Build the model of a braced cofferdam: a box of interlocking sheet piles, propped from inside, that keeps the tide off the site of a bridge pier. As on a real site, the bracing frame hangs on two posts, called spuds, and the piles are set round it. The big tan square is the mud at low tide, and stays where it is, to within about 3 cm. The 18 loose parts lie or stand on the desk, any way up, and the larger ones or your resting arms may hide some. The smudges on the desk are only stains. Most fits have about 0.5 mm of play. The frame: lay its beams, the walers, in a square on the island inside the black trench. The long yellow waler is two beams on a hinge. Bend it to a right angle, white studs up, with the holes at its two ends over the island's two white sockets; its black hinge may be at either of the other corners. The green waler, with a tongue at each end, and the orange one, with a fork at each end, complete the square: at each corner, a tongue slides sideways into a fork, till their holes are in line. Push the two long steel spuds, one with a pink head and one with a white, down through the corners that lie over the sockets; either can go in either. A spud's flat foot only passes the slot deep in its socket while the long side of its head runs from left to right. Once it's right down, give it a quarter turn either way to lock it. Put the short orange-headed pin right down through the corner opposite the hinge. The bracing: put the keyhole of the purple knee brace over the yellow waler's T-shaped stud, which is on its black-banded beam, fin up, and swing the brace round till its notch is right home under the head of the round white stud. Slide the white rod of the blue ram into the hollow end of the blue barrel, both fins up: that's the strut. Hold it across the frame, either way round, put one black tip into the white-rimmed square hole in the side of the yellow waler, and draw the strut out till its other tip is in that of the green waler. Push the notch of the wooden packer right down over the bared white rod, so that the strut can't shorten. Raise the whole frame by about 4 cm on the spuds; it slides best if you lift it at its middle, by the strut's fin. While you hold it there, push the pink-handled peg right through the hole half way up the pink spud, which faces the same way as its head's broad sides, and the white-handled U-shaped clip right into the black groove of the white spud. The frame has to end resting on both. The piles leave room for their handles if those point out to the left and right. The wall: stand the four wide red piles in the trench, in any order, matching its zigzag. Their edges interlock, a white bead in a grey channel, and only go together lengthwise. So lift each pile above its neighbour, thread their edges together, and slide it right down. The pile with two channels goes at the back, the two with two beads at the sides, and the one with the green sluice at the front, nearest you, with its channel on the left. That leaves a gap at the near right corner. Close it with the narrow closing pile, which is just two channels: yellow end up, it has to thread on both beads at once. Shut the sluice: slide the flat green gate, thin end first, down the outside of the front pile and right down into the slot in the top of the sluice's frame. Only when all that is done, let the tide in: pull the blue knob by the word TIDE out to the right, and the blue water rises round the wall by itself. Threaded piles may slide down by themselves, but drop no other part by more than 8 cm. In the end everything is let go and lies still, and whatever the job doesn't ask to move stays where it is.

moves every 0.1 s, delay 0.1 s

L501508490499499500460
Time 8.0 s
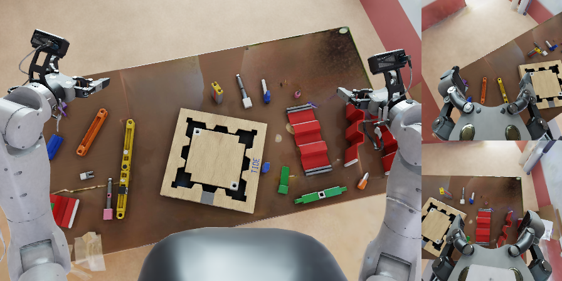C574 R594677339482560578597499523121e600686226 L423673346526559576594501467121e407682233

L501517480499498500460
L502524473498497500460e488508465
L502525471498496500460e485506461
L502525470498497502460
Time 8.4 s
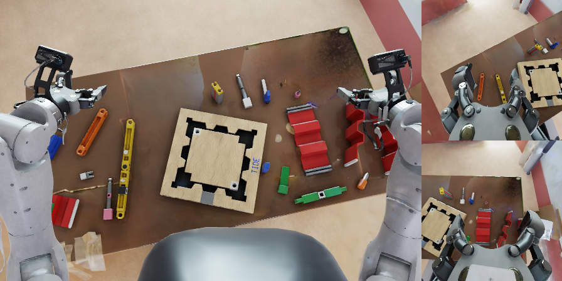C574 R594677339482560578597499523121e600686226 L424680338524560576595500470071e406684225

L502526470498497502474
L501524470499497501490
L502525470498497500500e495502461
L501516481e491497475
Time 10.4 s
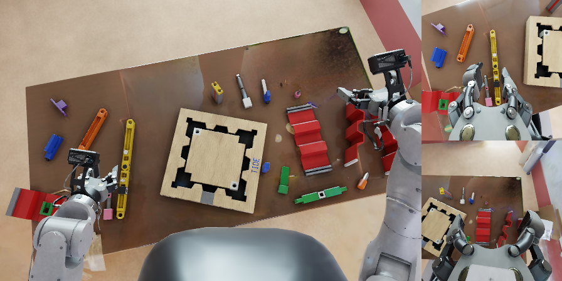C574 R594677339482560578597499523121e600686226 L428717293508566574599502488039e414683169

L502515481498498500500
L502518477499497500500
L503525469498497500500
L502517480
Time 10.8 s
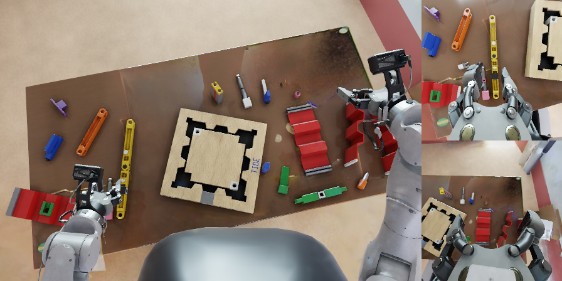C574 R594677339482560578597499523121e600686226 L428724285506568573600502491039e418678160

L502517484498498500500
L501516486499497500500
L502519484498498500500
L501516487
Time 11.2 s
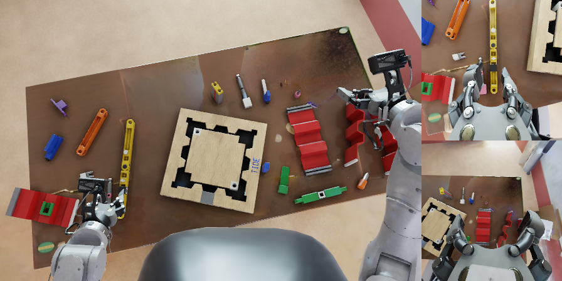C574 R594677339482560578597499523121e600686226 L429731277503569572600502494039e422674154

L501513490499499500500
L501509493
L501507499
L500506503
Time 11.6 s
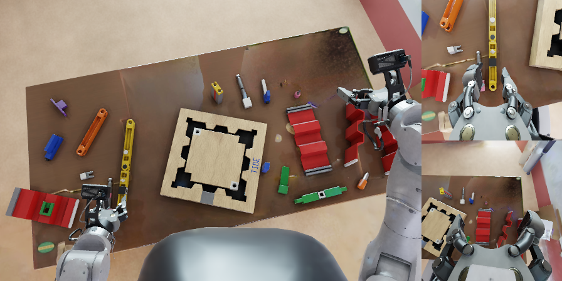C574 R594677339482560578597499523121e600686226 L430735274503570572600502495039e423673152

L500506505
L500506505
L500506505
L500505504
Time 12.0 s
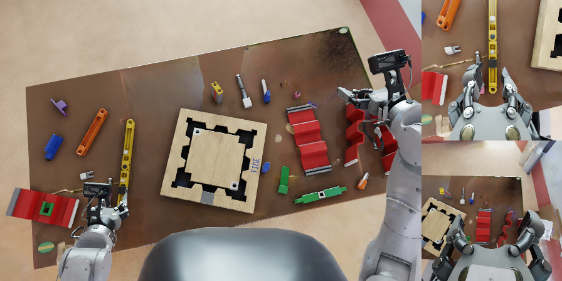C574 R594677339482560578597499523121e600686226 L430738275503570571600501495039e423674154

L500502502
hold
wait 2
L501508507
L501515513
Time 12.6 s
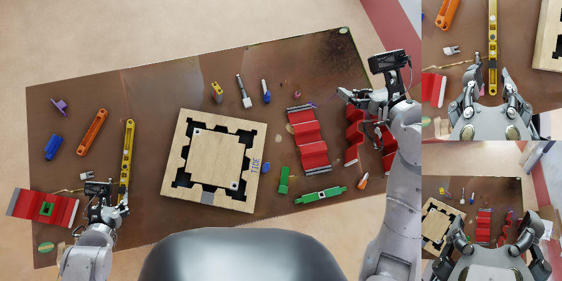C574 R594677339482560578597499523121e600686226 L430739276502570572600502495039e423676155

L501511510
L501509509
L501510510
L500510511
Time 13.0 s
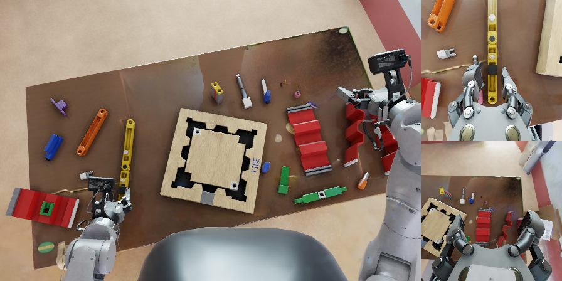C574 R594677339482560578597499523121e600686226 L430744280502570571600502495039e423679159

L500507509501499500500
L500504505
L501504503
L501505504
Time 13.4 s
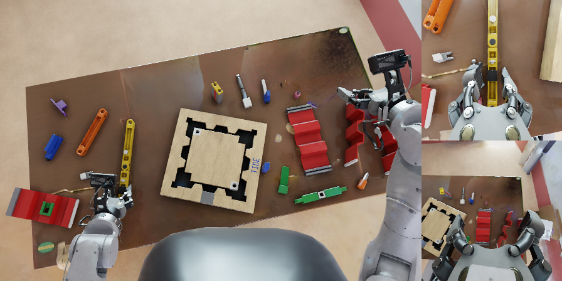C574 R594677339482560578597499523121e600686226 L430746283502569572600502496039e423682162

L501506506
L500506506
L500505506
L500503503
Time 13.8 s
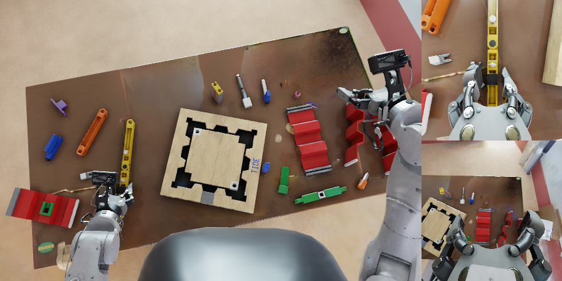C574 R594677339482560578597499523121e600686226 L430748285502569572600502496039e424683164

hold
hold
hold
R500500500500500500460 L501501499499500500462
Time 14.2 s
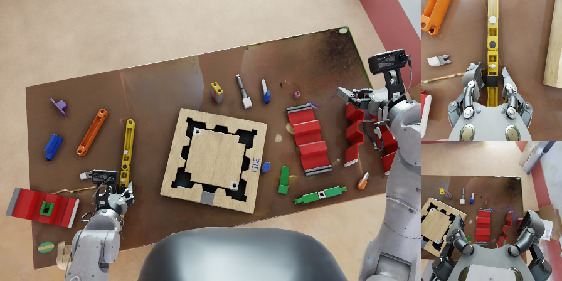C574 R594677339482560578597499523121e600686226 L430749286502569572600502496039e424684164

R500500500500500500460 L501501499499500500462
R500500500500500500460 L501501500500500500475
R500500500500500500460 L501501500500500500477
R500500500500500500460 L501501499500500499477
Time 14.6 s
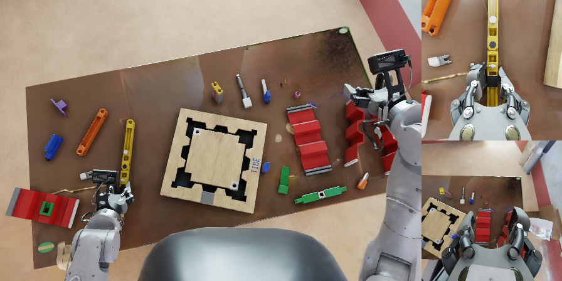C574 R594677339482560578597499523071e600686226 L430749286502569572600502496024e424684165

R500500500500500500472 L500501499500500499477
R500500500500500500488
hold
hold
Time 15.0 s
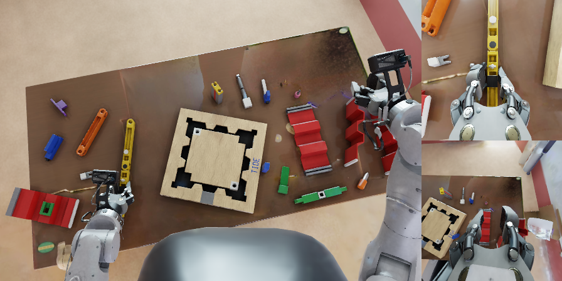C574 R594677339482560578597499523037e600686226 L431749286502569572600501496024e424684164

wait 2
R489511498497497503500 L500491499
R478521497494494505500 L500481499
R475525496493494505500e508497495 L500476501
R476526494492494506500e513495492 L503476506503502503490
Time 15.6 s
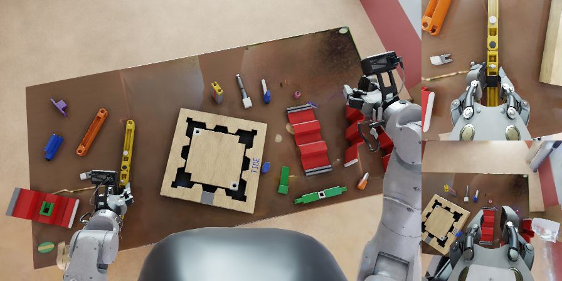C574 R588681338475562574596505528037e599686226 L431745285502570571600501496024e423683163

R480529491491494505500 L508478508505505505490
R479530490491495506500 L511477509506506506490
R483522493493496505500e509496495 L509483506505505504490
R482522492493496505500e513493494 L510486507505505504490
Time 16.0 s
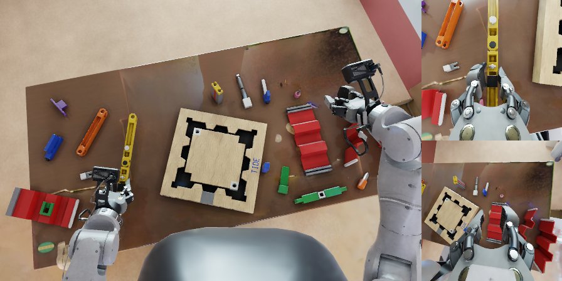C574 R579691335464567565593517534037e602686225 L433738287502567575599508491024e421682163

R484526488491497505500 L513487509506507506490
R480529486490496507500 L516484511508508507490
R486520490493497505500e508495496 L511488509506505505490
R485520489493498505500e511493494 L512489509506505505490
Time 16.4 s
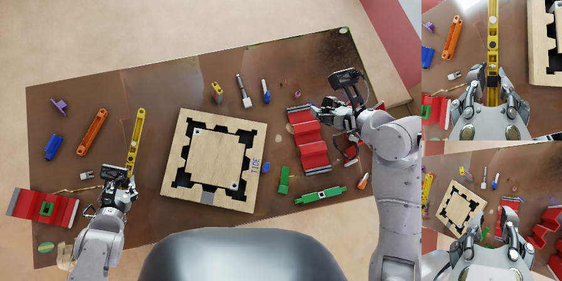C574 R573699331456570556589527536037e604685223 L436734289503562579597516484024e420682164

R485524485491498506500 L515486511507507506490
R481527482489497508500 L517486511507508507490
R479527481488498509500 L517486512508509508490
R478526481488499510500e505498495 L519485513509509508490
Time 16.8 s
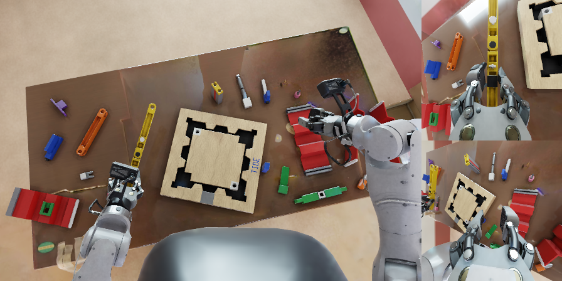C574 R566707325448572546585539536037e606684221 L441731293505556582594525477024e418682165

R480523483490499509500e509495494 L516488511508508507490
R484523481489500508500 L518486512508508507490
R479522480488501511500 L520485514509509509490
R483517485491501508500 L516487511508507507490
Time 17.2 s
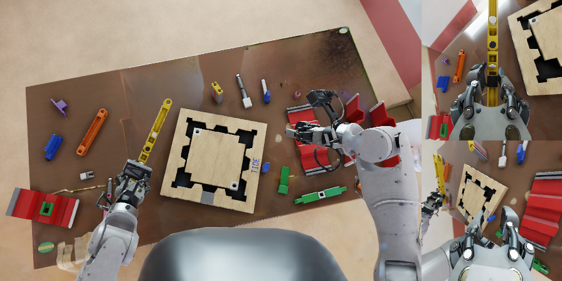C574 R557716317436570533577557528037e606684220 L449726298509547588586541469024e415683169

R481513488491503509500e502500495 L517487511508508507490
R475510488489505513500e501501494 L521484514510511510490
R474510490489507514500 L525480516511512511490
R472505496490510515500 L524481516511512511490
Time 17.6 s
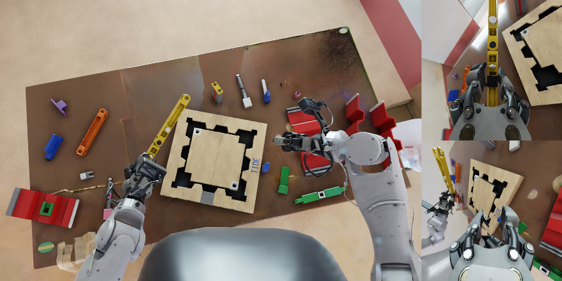C574 R548720313428563528568572515037e605686218 L456721302515539591575555464024e412685174

R469496504492512515500 L525481516511512510490
R469490510494513514500 L524482515511512511490
R469483515497513512500 L524482514511511510490
R471480517498514511500 L522483514510511510490
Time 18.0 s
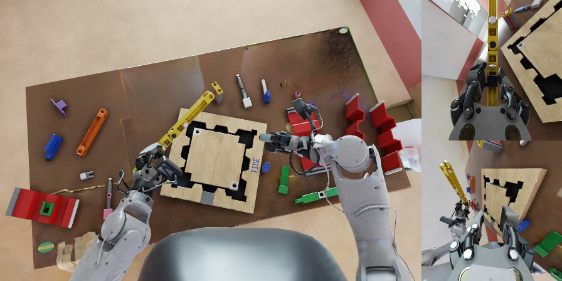C574 R537719315422552535554584495037e598691216 L465715308525529592559571462024e409687182

R479484512499510508500 L516487510507508507490
R480483511500509507500 L513488509507506506490
R480479516499512507500 L514488509507507506490
R479478514500511506500 L513489508506506505490
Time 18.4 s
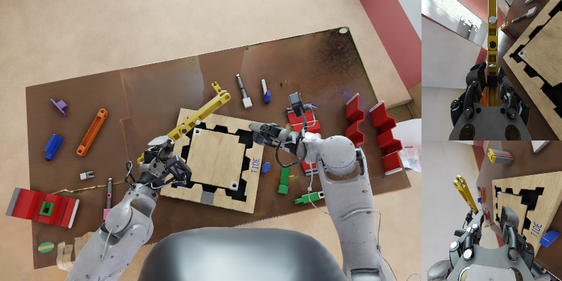C574 R529712321424545547543589484037e590695215 L471711312532523592547580463024e408687188

R480476513500512504500 L509490506505504504490
R480474513500515504500 L508492504504503503490
R481476509501511504500 L506493503503503502490
R482476503500512501500 L504495502
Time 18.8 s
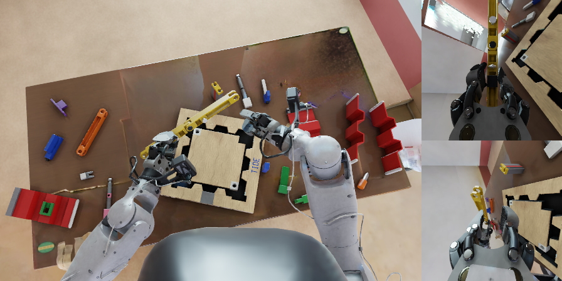C574 R522703327432541561534591477037e580699215 L474709314536521591541584465024e407688192

R485473502499517497500 L502496501
R485477499501510499500 L501497501
R491481492501508497500 L501497501
R501486489499513492500 L501496501
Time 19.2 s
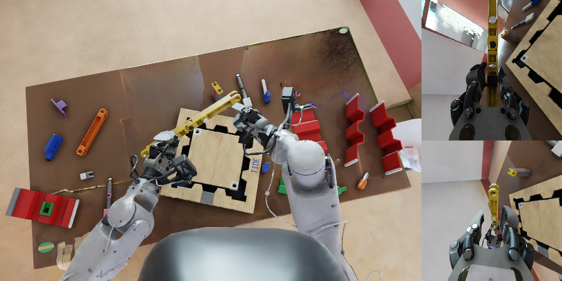C574 R518695328446544572532590470037e571701214 L474709315537520591540585465024e407688192

R495485490501508495500 L501496500
R496490491501506495500 L501496500
R506496491500509490500e441499483 L502496501
R500497496499506496500e449497488 L502496501
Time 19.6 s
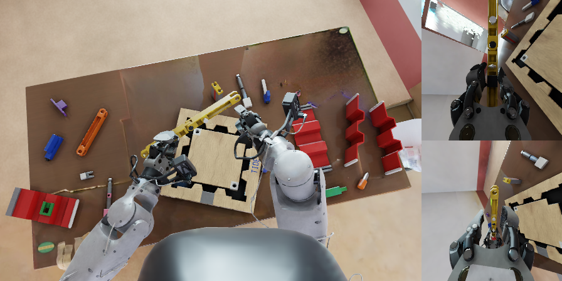C574 R520691325463549579540585466037e560702211 L474709315537521591540585465024e406688192

R493500502 L502496500
R496505506 L501496500
R497505506 L501496500
R498503507e485497500 L501496501
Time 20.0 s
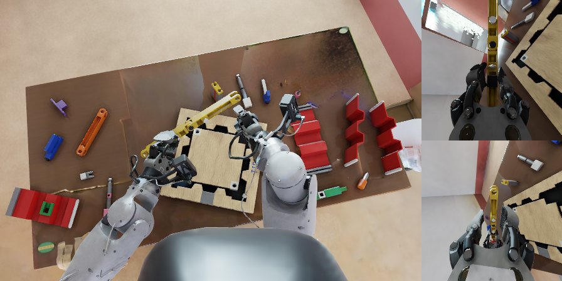C574 R519691325466550579540584464037e549701208 L474709315537520591540585465024e406688192

R497503507e483496500 L501496501
R496503505 L501496500
R498503502 L501496500
L501496501
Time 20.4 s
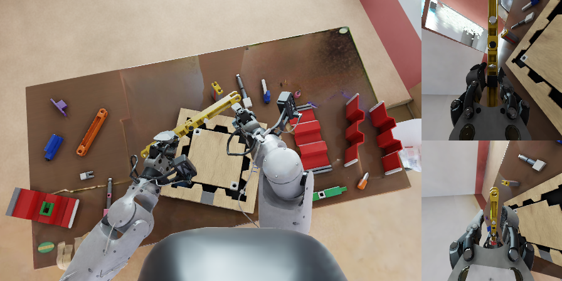C574 R518693327466550579540584464037e544700209 L474709314537521591540585465024e406688192

L502495501
L502495501
L501496501
L501496500
L501496500
L501496500
L501496501
L501496501
L502496501
L501496501
L501496500
L501496500
R497505506 L501496500
R495511511 L501497501
R496510508 L501497501
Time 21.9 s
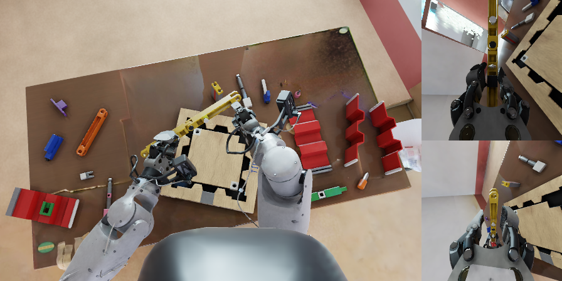C574 R517694329466550580540584464037e544699209 L474709315537520591540585465024e406688192

R496507508 L501498500
R496506509 L501498500
R495506509 L501498500
R497505507 L501498501
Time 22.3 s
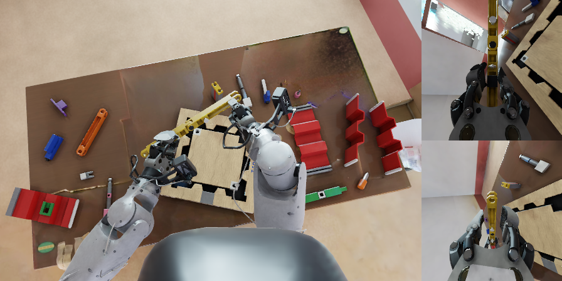C574 R516697333466550580540584464037e542698211 L475709315537520591540585465024e406688192

R498503505 L501498501
R498503504 L500498501
R498503505
R497503506
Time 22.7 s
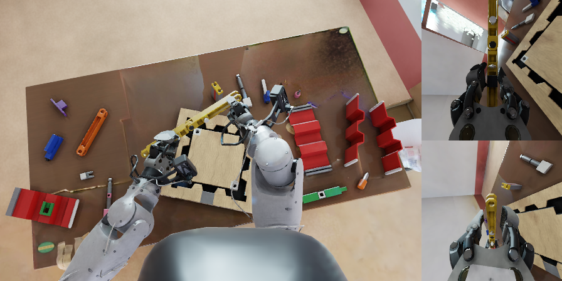C574 R515699335466550580540584464037e541698212 L475709315537520591540585465024e406688192

R497504506
R498502503
Re506501502
Re506502502
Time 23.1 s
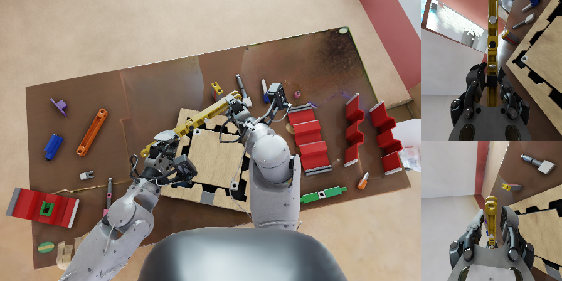C574 R514700336466550579539585464037e541697213 L475709315537520591540585465024e406688192

hold
hold
hold
R500500500500500500463
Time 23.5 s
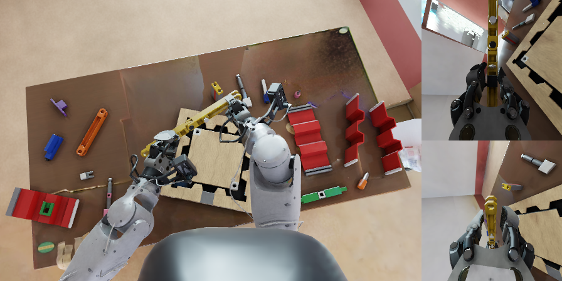C574 R514700337466550579540584464037e542698214 L475708315537520591540585465024e406688192

R500500500500500500463
R500500500500500500476
R500501500499500500478
R500501500499500500478
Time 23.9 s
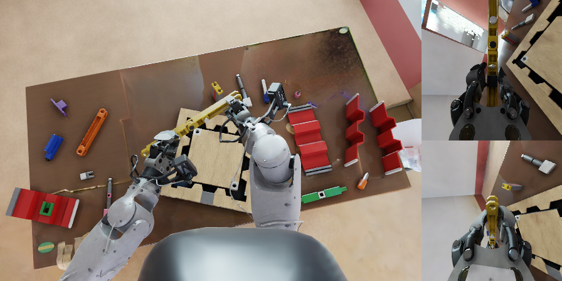C574 R514700337466550579539585464023e542698214 L475708315537520591540585465024e406688193

R500501500500500500478
R498496502502498496490 L499498501498502504490
R495491504503495492490 L498496502496505508490
R491485506505492487490 L497492503496508512490
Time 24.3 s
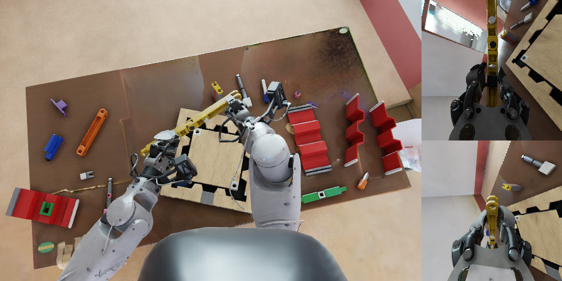C574 R513699337466550579541584464023e542698214 L475708315538522590537585464024e406687193

R489482507506490485490 L497491504495509515490
R487482506507490484490 L498490505495509516490
R486481506507490484490 L499490506495509515490
R485482505507490484490 L499491506495510515490
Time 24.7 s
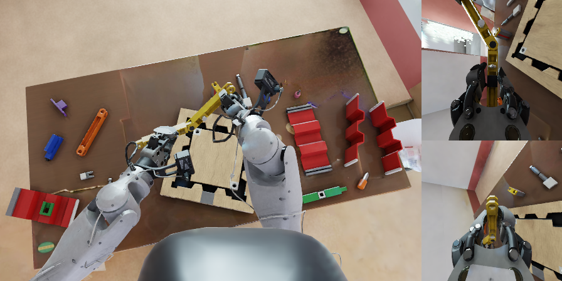C574 R509692339466551579563575479022e550697222 L474705316543539581512587452024e399684202

R484483505507489484490e504493518 L500490506495510515490
R484485503506490485490e499493514 L500491506495509514490
R486488502505493488490 L500491506496507512490
R488491502504494490490 L500493505497506510490
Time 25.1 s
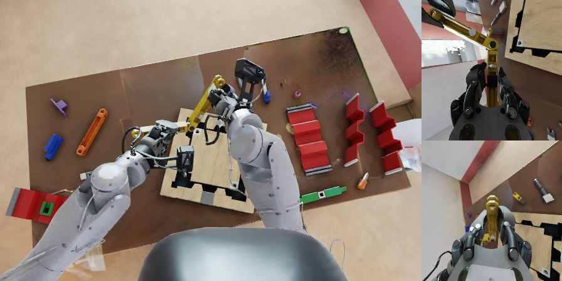C574 R502686340466550579579561495023e553695229 L474702318544554571488582445024e396681213

R491494501503495492490 L501496504497505508490e491484525
R493496500502496493490 L501498503498504506490e488481524
R493497500502496494490e495498503 L501498503498504506490
R493498500502496495490e494498502 L501499502498503506490
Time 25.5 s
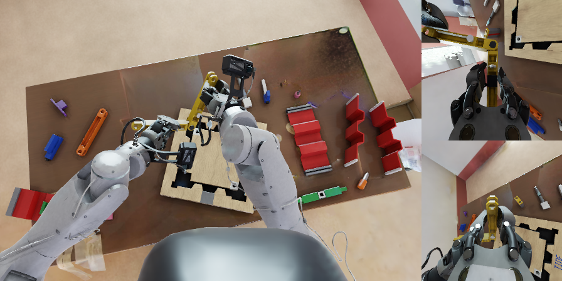C574 R499683340466550579585552504022e554694233 L474700319543562566475578443024e393676222

R495499500501498497490 L500499502498502504490e494486515
R495500499501498496490 L500500502498502504490e491482517
R493498499501497495490 L500499502498503505490
R496499499500498497490 L500500501499502503490
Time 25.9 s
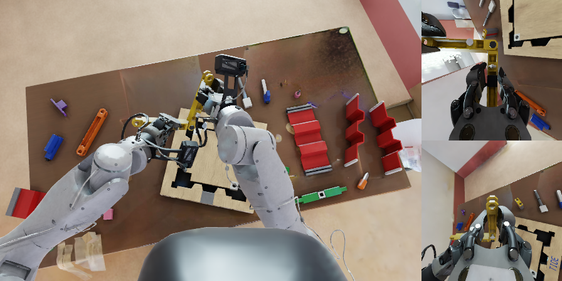C574 R497682340466550580587548508022e553693233 L475700320541565563470575442024e392672227

R498501499 Le498495504
R498503499 L500502500
R498502499 L499502500
R498502499 L499502500
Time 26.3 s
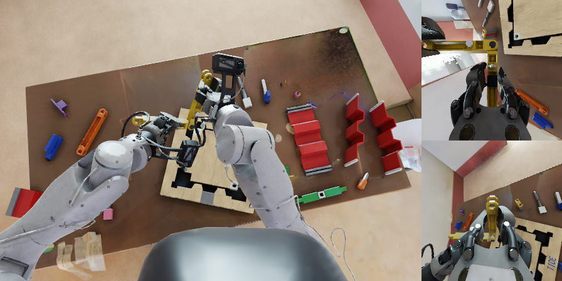C574 R496682341466550580588546509022e553692234 L475699320541567562467574442024e391670229

R498502498 L499502500
R498502498
R498502499
R498502499
R498502498
R498502498
R498502499
R498501499
R498501498 L500501500500500500514
R498501498 L500500500500500500513
R498501499 L500500500500500501511
hold
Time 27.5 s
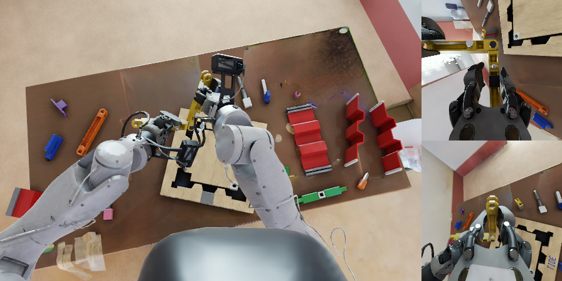C574 R496682340466551579589546509022e553692234 L474700320540567562467574442034e391670229

hold
L502500499
L502500499
L496491490
L490481482
